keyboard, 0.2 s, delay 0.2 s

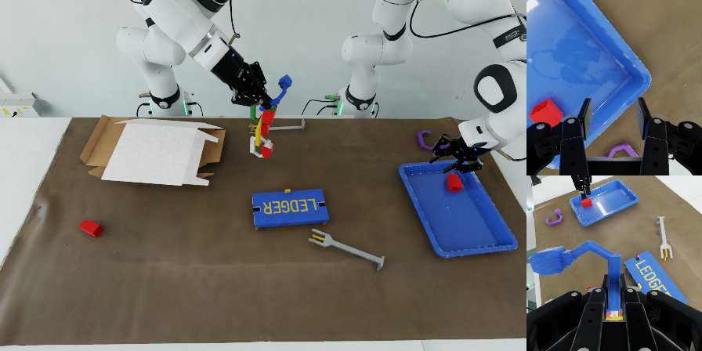R 22 537 608, 71 69 -16, -34 13 -93, 14. L 559 747 579, -20 96 18, -78 -27 56, 47. Camera 876, 2 82 58, 100 -2 0

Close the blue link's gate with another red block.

R> x14 L> d23 f7 w1 k1 q5 l3
